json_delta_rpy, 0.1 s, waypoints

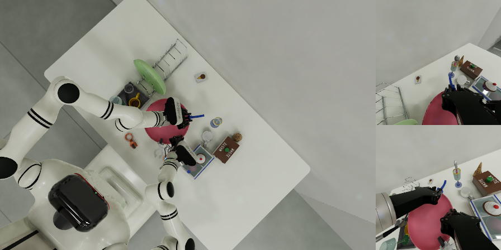R 381 -73 122, 53 24 -81, -12 -93 -35, 4. L 466 -37 155, 50 -38 -78, -61 -79 -1, 21. Camera 368 -105 1354, 6 4 -100, 68 -73 1

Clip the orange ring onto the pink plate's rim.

{"right": {"position": {"x": 0.0, "y": 0.1, "z": 0.0}, "rotation": {"roll": 0.0, "pitch": 0.3, "yaw": 0.2}, "grip": 0.00}, "left": {"position": {"x": -34.2, "y": 32.3, "z": 46.4}, "rotation": {"roll": 4.2, "pitch": 2.7, "yaw": -6.1}, "grip": 0.33}}
